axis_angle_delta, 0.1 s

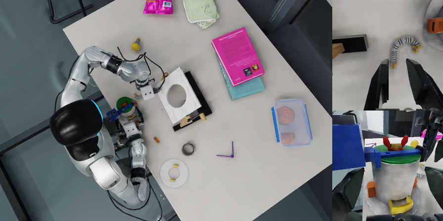R 161 66 61, 21 98 2, 98 -21 0, 83. L 276 128 44, -8 -5 -100, -98 17 7, 23. Camera 157 -260 1229, 12 20 -97, 85 -53 0

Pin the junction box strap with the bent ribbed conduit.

right position: 0.3 1.0 -0.4; rotation: -0.98 0.15 0.15 0.8; gripper: 8.3
left position: 0.0 0.1 -1.4; rotation: 0.27 -0.29 0.92 0.7
